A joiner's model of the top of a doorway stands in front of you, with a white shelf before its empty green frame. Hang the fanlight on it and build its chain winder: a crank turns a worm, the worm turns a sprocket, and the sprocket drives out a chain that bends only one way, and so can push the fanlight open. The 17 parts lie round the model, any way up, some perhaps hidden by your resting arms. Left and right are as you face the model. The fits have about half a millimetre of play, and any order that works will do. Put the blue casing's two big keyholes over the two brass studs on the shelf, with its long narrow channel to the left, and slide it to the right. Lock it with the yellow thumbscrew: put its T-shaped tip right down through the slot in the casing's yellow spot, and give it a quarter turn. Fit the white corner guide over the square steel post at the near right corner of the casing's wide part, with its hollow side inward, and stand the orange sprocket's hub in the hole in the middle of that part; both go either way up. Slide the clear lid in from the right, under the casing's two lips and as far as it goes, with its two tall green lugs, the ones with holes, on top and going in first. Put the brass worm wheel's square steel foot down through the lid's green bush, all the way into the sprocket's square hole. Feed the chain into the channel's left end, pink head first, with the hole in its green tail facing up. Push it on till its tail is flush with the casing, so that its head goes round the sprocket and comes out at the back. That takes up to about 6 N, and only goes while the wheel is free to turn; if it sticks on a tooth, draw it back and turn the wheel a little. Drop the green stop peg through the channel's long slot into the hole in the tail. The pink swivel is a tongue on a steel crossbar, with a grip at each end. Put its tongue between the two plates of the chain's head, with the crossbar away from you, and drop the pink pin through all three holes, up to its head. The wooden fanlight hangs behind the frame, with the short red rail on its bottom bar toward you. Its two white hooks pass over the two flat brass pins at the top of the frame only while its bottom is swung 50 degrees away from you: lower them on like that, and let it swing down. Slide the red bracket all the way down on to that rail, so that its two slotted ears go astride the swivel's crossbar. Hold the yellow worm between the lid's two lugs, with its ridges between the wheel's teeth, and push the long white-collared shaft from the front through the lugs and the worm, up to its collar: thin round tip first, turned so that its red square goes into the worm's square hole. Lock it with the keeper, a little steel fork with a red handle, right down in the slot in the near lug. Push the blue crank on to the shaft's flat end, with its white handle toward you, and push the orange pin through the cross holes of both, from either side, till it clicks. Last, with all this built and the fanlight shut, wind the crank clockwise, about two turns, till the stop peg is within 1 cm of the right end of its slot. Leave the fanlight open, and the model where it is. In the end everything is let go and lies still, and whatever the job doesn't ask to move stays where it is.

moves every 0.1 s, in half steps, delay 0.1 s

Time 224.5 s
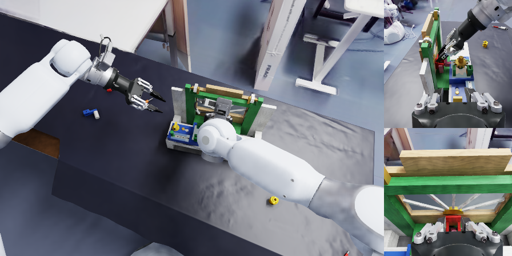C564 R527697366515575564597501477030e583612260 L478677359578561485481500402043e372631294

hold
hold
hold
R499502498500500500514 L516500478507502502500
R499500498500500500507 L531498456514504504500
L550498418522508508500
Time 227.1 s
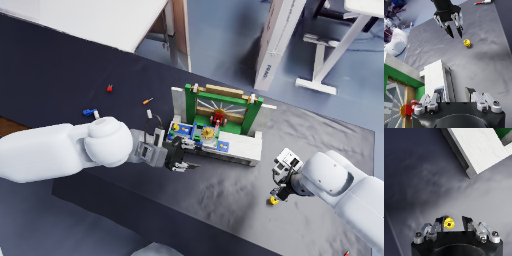C564 R569705296497599510568495573036e599576220 L510675313569572510467543416043e369628292

R528534470482498491500 L497500503
R515518487492500496500
R506508494e491494510
Re492492507
R504498501
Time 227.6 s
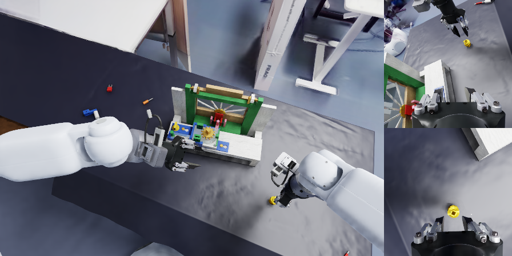C564 R573711290500600499567500574036e594573229 L510675313568572510467543416043e369626293

R503498501
hold
hold
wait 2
R501522502500508500508
R501540502500516500508
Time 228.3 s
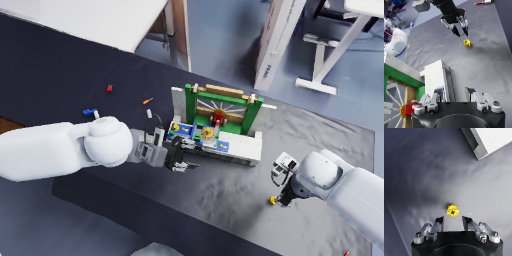C564 R574712291501600500568499573037e593573230 L510675313568572510467543416043e369625293

R497544497500516500505
R496534499500510500500e480498534
R496526499500506500500e467484541
R508520497
R505516496500502500500
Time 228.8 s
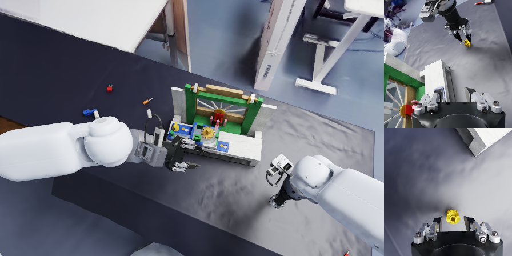C564 R573720291501600500575499566043e591575237 L510675313568572510467543416043e369625293

R499516496e474490530
R499516496e464482537
R506514498
R506516498
R501512496e474492528
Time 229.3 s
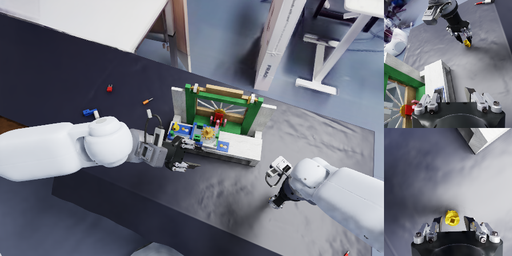C564 R573724291501600501576499565043e586573242 L510675313569572510467543416043e369625293

R499506496e472488524
R503500497
R501500497498500501471
R499500498498500501471
R500502500499500498481
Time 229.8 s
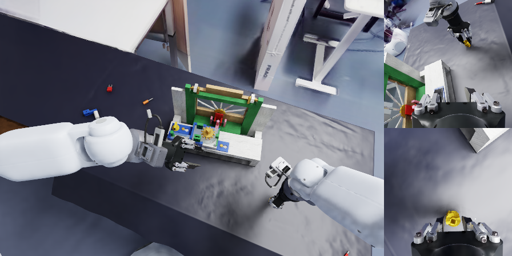C564 R573725291501600500576499565031e583572245 L510675313569572510467543416043e369625293

R499502498500500500488
R497502497498500501488
R495502497498500501488
hold
hold
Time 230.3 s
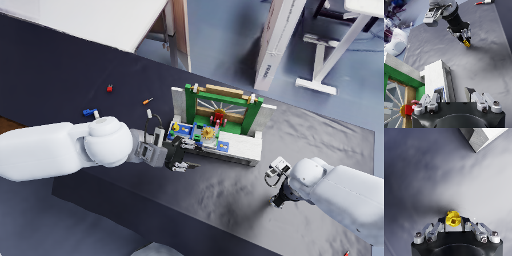C564 R574725291502600500576499565028e583572245 L510675313569572510467543416043e369625293

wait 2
R499486498
R499470498
R489446510504506505490
R476434517506512511490e476448479
R441434531510528524490e488458470
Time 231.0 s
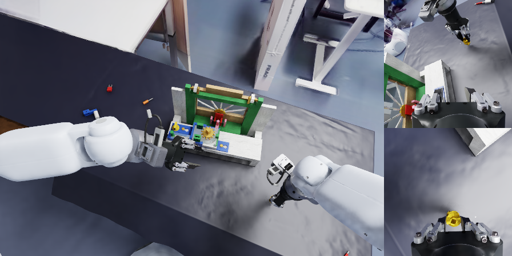C564 R571718291498600500578502563028e583568241 L510675313569572510467543416043e369625293

R417438541513540533490
R401438546516544541490
R396436550518542540490
R396436550518542540490
R395438546516544541490
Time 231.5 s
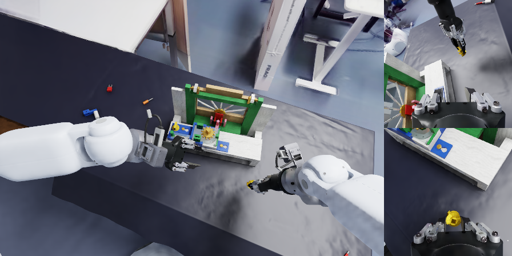C564 R547702303468593519592525532028e587564230 L510675313569572510467543416043e369625293

R396438543516544541490
R393438540516542541490
R408446533514536535490
R422458524511528528490e535546480
R442472517507520521490e533548485
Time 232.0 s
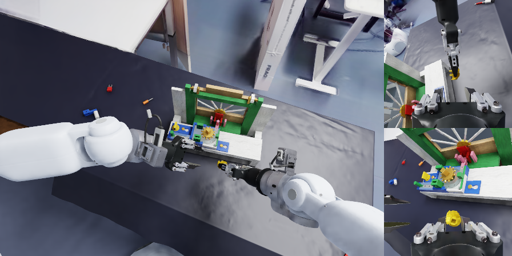C564 R523687314452574548584554502028e595569222 L510675313569572510467543416043e369625293

R455476511506514517490
R479486507503506508490
R492496501
hold
hold
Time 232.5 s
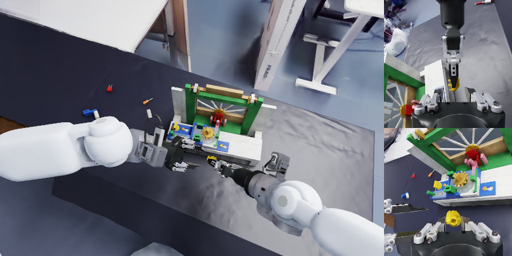C564 R516683316449567554579562497028e599575220 L510675313569572510467543416043e369625293

hold
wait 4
L512518504502498499500
L523532507
L523540501
L518532502
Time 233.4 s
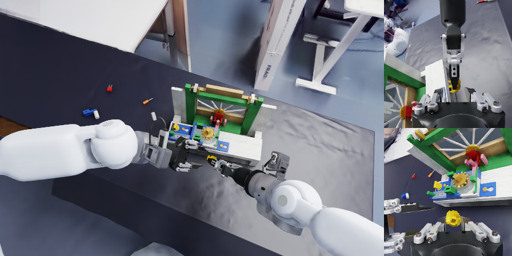C564 R516683317449567554579562497028e599575221 L513678314569572512468544416043e371626294

L516524503e515494514
L515520501e513488513
L511514501
L510512499
L511510501
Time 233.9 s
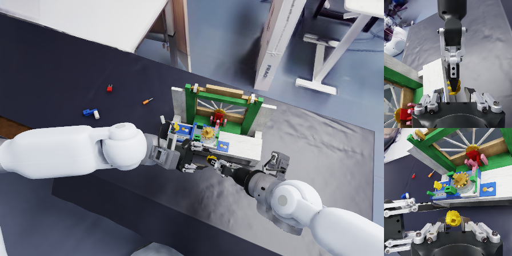C564 R516683317449567554579562497028e599575221 L516683315569572512468544416043e375626297

L511512501
L511514501e510486511
L508510497e508478510
L502504499
hold
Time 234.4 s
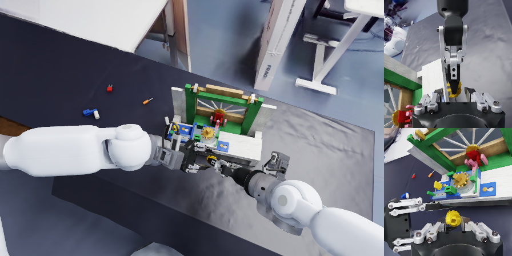C564 R516683317449567554579562497028e599575221 L518686315569572512468544416043e377625299

L501500497502500499473
L501500497502500499473
L501502496500500500482
L501502497500500500489
L499502498500500500488
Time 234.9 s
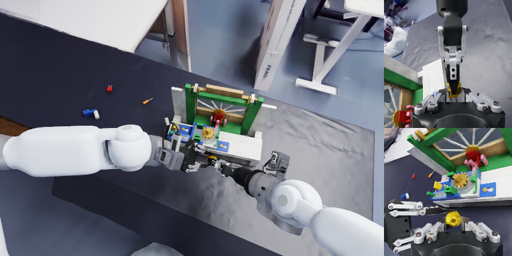C564 R516683317449567554579562497028e599575221 L518686315569572512468544416028e377624299

L500500500500500500488
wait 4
R499500498500500500514
R499500498500500500512
R500500500500500500509
Re513520489 Le502480506
R513484489e522522459 Le502474506
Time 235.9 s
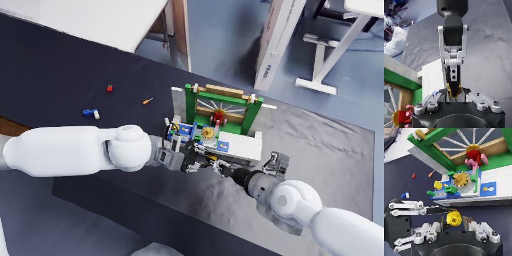C564 R516683316449567554579561497039e599576219 L518686315569572512468544416028e377624299

R524470477
R530464475503496497500
R532468477506492492500
R530484501514478478500 L496500514509510501490
R526500521523464467500e500504506 L491502528520522502490e493460498
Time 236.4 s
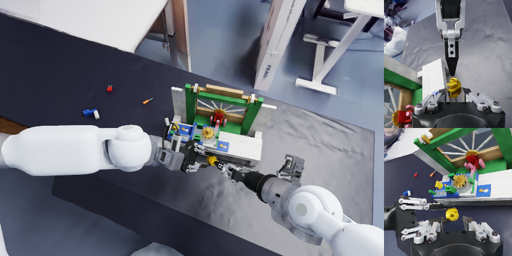C564 R522676312449568553582558504039e603577208 L518686315569572511467545417028e377621299

R530510532526460464500e499506522 L476504554530532502490e485456492
R527510535524460465500 L468506568537540504490
R526512533523460463500 L466508575540540506490
R527510535525460462500 L470506573540540506490
R525510530521466470500e497502522 L469504572539542504490
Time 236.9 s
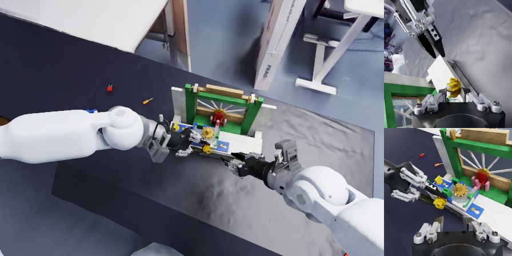C564 R527678319453572550585523547039e601575214 L513686328571570508441565452028e374614298

R521510525517472475500e499508517 L468504574539542504490
R515506520513482481500 L469504576539540504490
R510502516508486487500 L470502573539542504490e503508503
R505500509504492494500 L479506558530532502490e508512504
R506500506 L487510544521522499490
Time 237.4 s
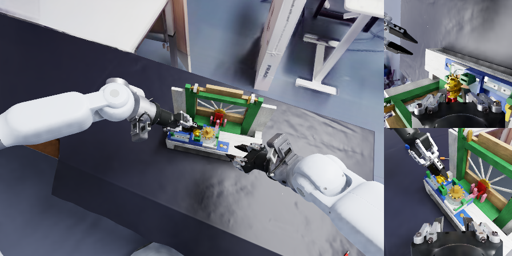C564 R531680323455575549575501566039e599574218 L506688345571570505430571506028e374614298

R505502503 L499516517508512499490
R504502501 L503516508
R505502503 L506512498
L502510499
L500506500
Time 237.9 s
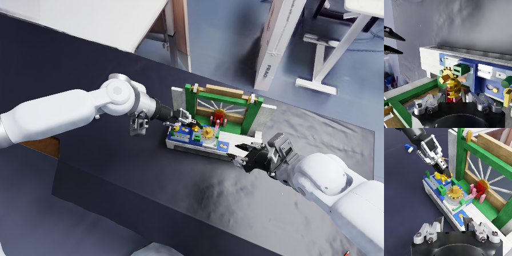C564 R531680323455575550575501566039e599574218 L506690349572570504431570515028e376615299

hold
hold
hold
hold
hold
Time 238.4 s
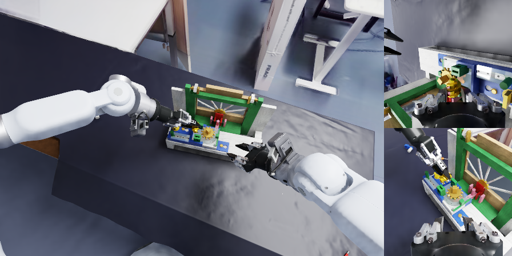C564 R531680323456575550575501566039e599574218 L506691349571570504430570515028e376616299

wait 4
L502502499501500502490
L504502499499500504490
L504508499
L503512501
L498512501
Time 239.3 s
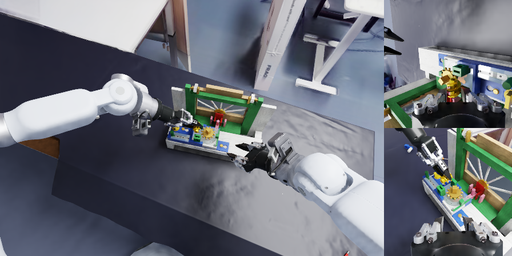C564 R531680323456575550575501566039e599574218 L507692349571571504430569515028e377615300

L497510499
L497508499
L498510501
L498508501
L500506500
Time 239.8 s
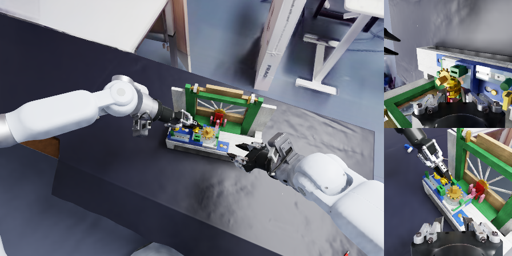C564 R531680323456575550575501566039e599574218 L507693349570571504429569515028e378616300

L499504498
L499504498
L499504498e503490501
L499504498e503488501
hold
L502498499
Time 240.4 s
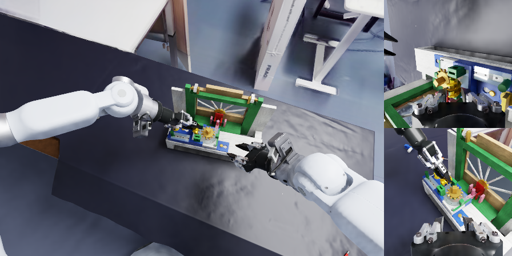C564 R531680323456575550575501566039e599574218 L507694349570571504429569515028e378615301

L502500499
L502504499
L502508499
L502512499
L500516500
L500518500
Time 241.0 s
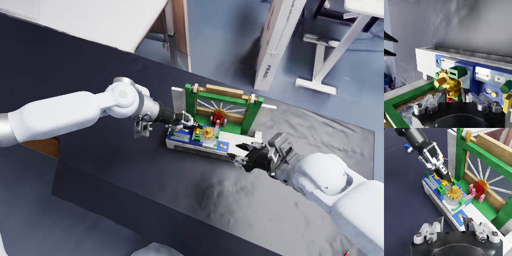C564 R531680323456575550575501566039e599574218 L508695349571571504430569515028e379615301

L500516500
L504514499
L506514500
L502510499
L498506501
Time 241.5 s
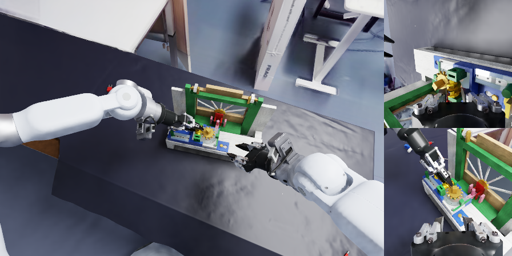C564 R531680323456575550575501566039e599574218 L509697348570571504430569515028e380616302

L496504501
L496504501
L496504501
L496504501
L498504501
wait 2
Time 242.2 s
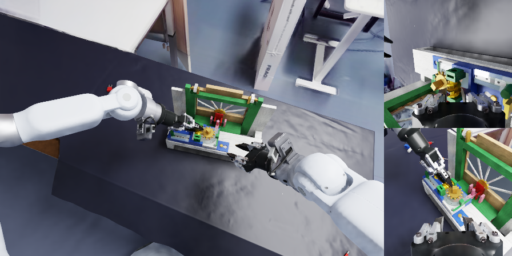C564 R531680323456575550575501566039e600575217 L509698348570571504429569515028e380616302

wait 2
R520508477498512507492
R542518454496522514492
R564532421491534524494
R580534406489544531500
R585540395487548532500e534642301
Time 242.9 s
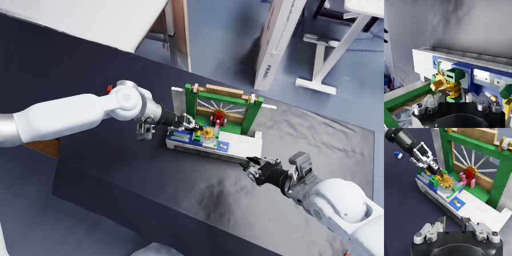C564 R543684313457571556586513550031e604585199 L509698348570571504429569515028e380616302

R582536399488548527500e499732266
R579530404487550523500
R581522409486552522500e420658331
R584518412484552516500
R598534395475552508500e445458405
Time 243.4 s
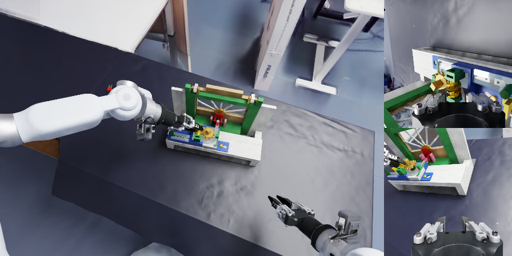C564 R566693288470572563593536504031e599627151 L509698348570571504429569515028e380616302

R593538393473548503500
R590536398472546499500
R586536399469546496500
R587536401468544494500
R585534402467540490500e496442495
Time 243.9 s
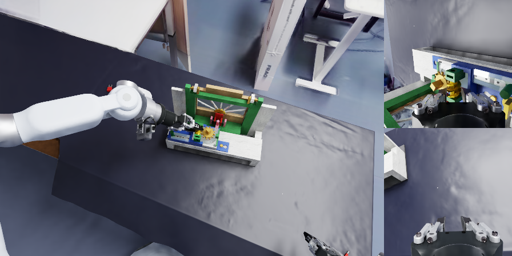C564 R592704261496587550583530453031e588618135 L509698348570571504429569515028e380616302

R591536402464538487500e513434513
R577532415466530486500
R563526430473524488500
R542518454481518494500
R530512469486514496500e516472522
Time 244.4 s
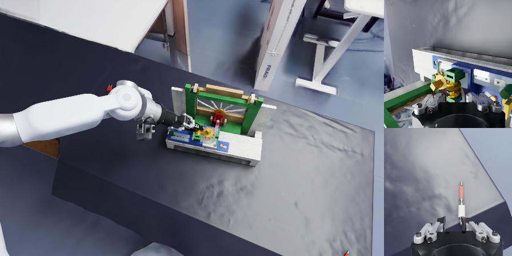C564 R612712238517596521567504426031e589608136 L509698348570571504429569515028e380616302

R515506487495506497500e512474517
R504502494
hold
hold
hold
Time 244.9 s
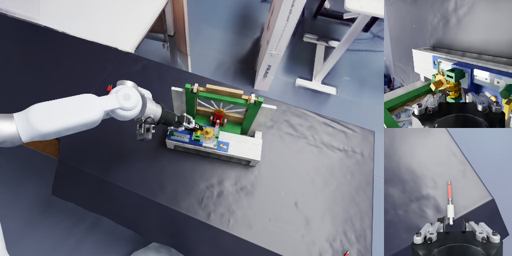C564 R615713235520597517564500423031e591605139 L509698348570571504429569515028e380616302

hold
R500522506500496500500
R503540509
R501544504496496501500
R503536501e520490527
R503528501e517488524
R504522501
